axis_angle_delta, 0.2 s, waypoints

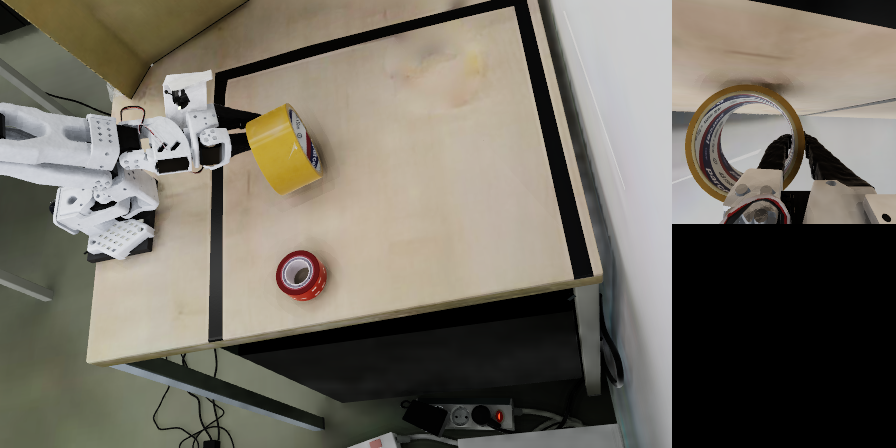R 202 43 50, 84 21 -50, -25 97 -1, 9. Camera 481 -377 631, -30 43 -85, 94 -4 -35

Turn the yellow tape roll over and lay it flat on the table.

position: -0.3 -0.1 -0.4; rotation: 0.39 0.85 -0.35 0.6; gripper: 0.0
